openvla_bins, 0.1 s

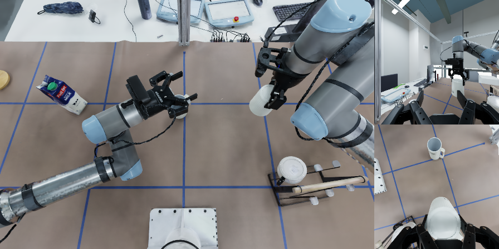R 282 -95 608, -1 36 93, 28 -90 34, 78. L 8 -125 544, 87 -46 17, 49 81 -31, 88. Camera 795, 1 -35 -94

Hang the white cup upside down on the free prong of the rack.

151 142 127 128 132 138 178 128 128 128 128 128 128 255
